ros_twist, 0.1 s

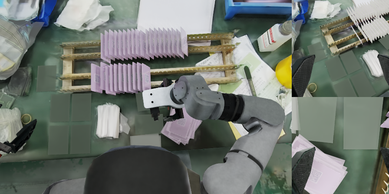R 207 -61 57, -4 30 -95, 99 11 -1, 82. L 166 268 248, 74 -35 -57, -42 -91 2, 82. Camera 105 -4 696, 19 -1 -98, -4 -100 0

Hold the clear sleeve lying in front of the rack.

right_twist: {linear: {x: -0.004, y: 0.022, z: -0.023}, angular: {x: 0.02, y: 0.00, z: 0.03}}
right_gripper: {position: 0.066}
left_twist: {linear: {x: 0.011, y: -0.023, z: -0.056}, angular: {x: -0.01, y: 0.04, z: -0.07}}
left_gripper: {position: 0.082}
